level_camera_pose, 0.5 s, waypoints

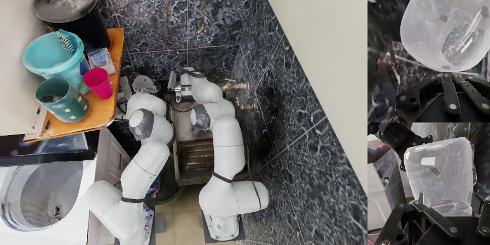R -227 1040 810, -98 16 9, 10 6 99, 80. L -337 1037 811, 44 62 65, 26 61 -75, 1. Camera 1313, -1 88 47, 100 1 0
R443760452402516509510506599080 L416759453544562565526561425001

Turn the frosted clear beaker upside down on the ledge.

R440766453402516510513518598079 L419765454547562563524560423000
